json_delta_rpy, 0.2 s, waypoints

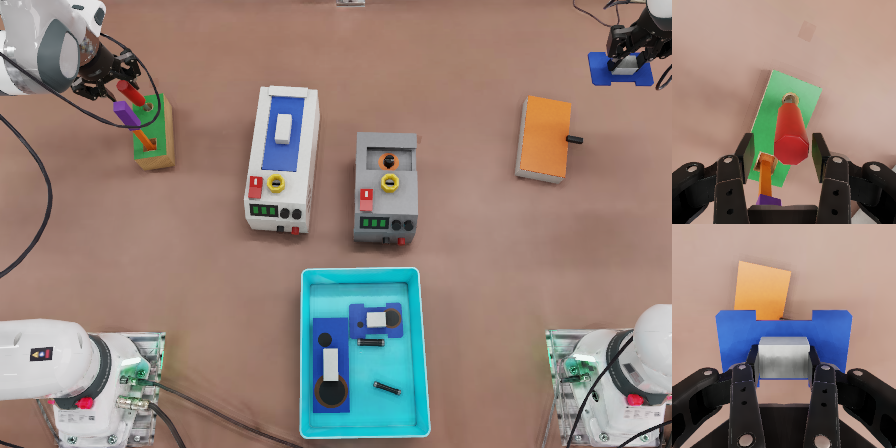R 540 -520 282, 0 -1 -100, -4 -100 1, 41. L 574 498 173, 15 -3 -99, 49 -86 10, 51. Camera -38 27 1054, 32 1 -95, -1 -100 -1

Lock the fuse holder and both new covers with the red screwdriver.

{"right": {"position": {"x": 0.2, "y": 0.0, "z": -0.1}, "grip": 0.01}, "left": {"position": {"x": 9.9, "y": -1.9, "z": -12.8}, "rotation": {"roll": 0.0, "pitch": -0.3, "yaw": 0.2}}}
